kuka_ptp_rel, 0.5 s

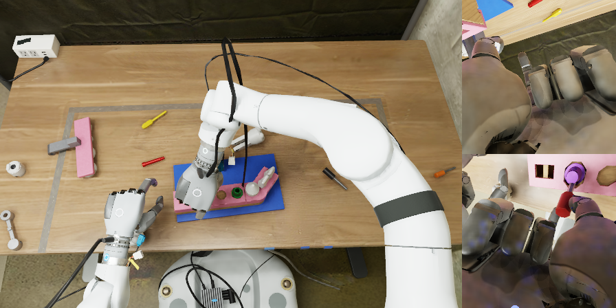R joints 46 -6 -126 -74 -90 47 -61, 401 49 127, 27 10 -96, 72 -68 13, 16, tips -60 -152 225, -58 -178 226, -31 -146 129, -10 -149 126, 9 -156 117. L joints 77 64 36 -128 33 36 41, 438 176 109, 61 -28 -74, 79 26 55, 28, tips -51 146 218, -50 183 219, -20 149 122, 1 151 118, 20 157 110. Camera 107 0 1036, 42 -2 -91, -6 -100 0

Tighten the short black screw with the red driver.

R: PTP_REL {A1 -0.74, A2 -11.15, A3 3.12, A4 -9.31, A5 13.46, A6 0.02, A7 17.22}
R: GRIP(0.0)
L: GRIP(30.2)
